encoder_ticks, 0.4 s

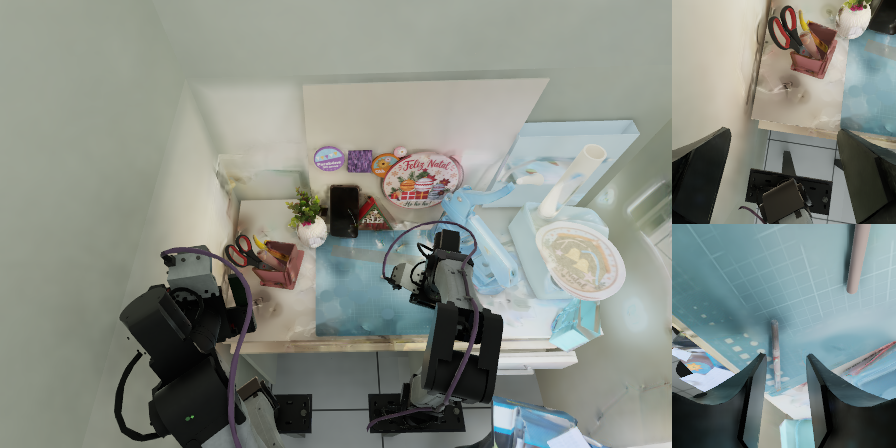R joints -14 90 49 -45 0 -83, 246 -263 35, 8 -2 -100, 94 -34 9, 32. L joints 36 44 87 -80 22 16, 141 205 352, 82 13 -56, 15 -99 0, 87. Camera -84 -14 985, 51 2 -86, -1 -100 -2
1894,3068,2609,1539,2047,1102,32,2456,2549,3040,1132,2301,2234,87

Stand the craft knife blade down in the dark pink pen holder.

1893,3130,2614,1537,2042,1100,32,2456,2549,3040,1132,2301,2234,87
